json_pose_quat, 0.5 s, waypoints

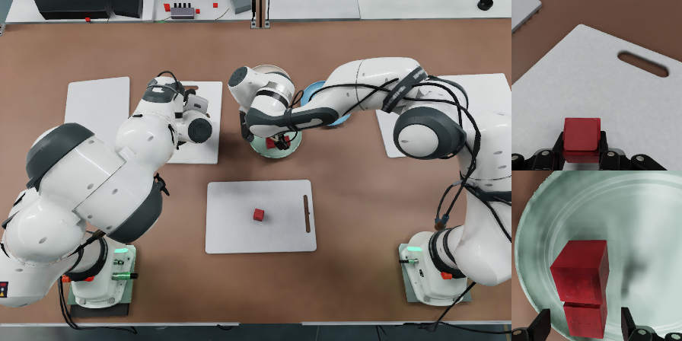R 406 -74 35, -11 -43 -89, 98 12 -18, 67. L 507 306 42, 57 35 -74, 50 -87 -3, 32. Camera -92 26 1038, 36 1 -93, -1 -100 -1
{"right": {"position": [0.406, -0.074, 0.035], "rotation": [0.102, 0.631, 0.741, -0.206], "gripper": 0.067}, "left": {"position": [0.507, 0.306, 0.042], "rotation": [0.105, -0.903, -0.236, -0.345], "gripper": 0.032}}

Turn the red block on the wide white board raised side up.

{"right": {"position": [0.405, -0.075, 0.032], "rotation": [0.103, 0.632, 0.742, -0.199], "gripper": 0.027}, "left": {"position": [0.510, 0.303, 0.032], "rotation": [0.091, -0.900, -0.249, -0.346], "gripper": 0.007}}
